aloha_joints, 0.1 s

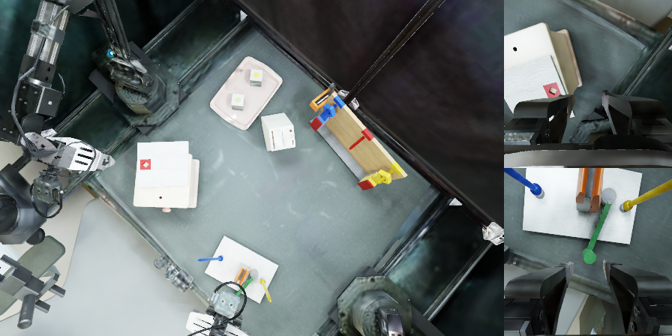R joints 45 22 1 -13 78 117, -261 -155 83, 29 2 -96, 39 -91 10, 34. L joints -66 -20 33 11 77 -7, -199 337 177, 7 -17 -98, -46 87 -19, 32. Camera -29 -15 885, 11 10 -99, 69 -72 0
[-1.154, -0.353, 0.581, 0.184, 1.336, -0.118, 0.53, 0.794, 0.376, 0.016, -0.231, 1.362, 2.037, 0.55]

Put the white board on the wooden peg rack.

[-1.354, -0.438, 0.641, 0.266, 1.370, -0.275, 0.52, 0.794, 0.376, 0.016, -0.231, 1.362, 2.037, 0.55]
